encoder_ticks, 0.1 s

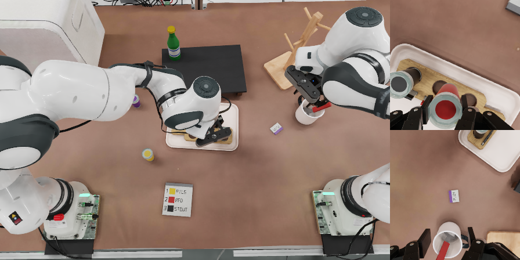R joints 33 -31 -1 -151 -1 120 -90, 307 -335 262, 1 0 -100, 83 56 0, 58. L joints -51 20 -14 -121 8 141 90, 245 -2 101, 0 1 -100, -35 94 1, 44. Camera -96 26 1037, 35 1 -94, -1 -100 -2
2419,1693,2036,326,2038,3408,1025,58,1465,2281,1883,668,2134,3655,3067,44

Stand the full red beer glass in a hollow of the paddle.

2419,1693,2036,326,2038,3408,1025,58,1465,2312,1887,692,2138,3663,3070,4
